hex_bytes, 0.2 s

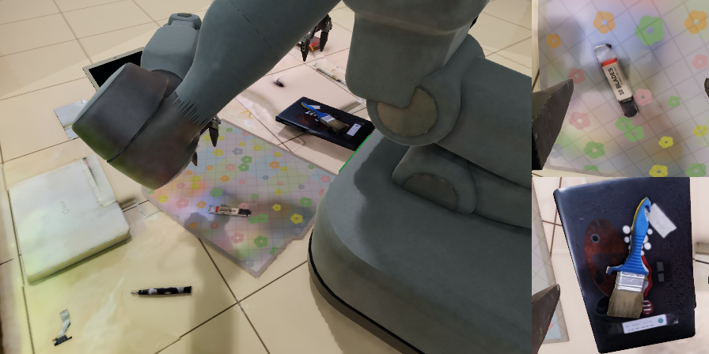R 145 507 1015, -3 100 -3, 63 4 77, 93. L -154 593 657, -1 100 1, 48 -1 88, 80. Camera 775, 0 72 70, 100 0 0

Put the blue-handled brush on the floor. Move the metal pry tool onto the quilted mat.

6E0804A2A84B7F58AA3377157BE9C08057FE6B56BE
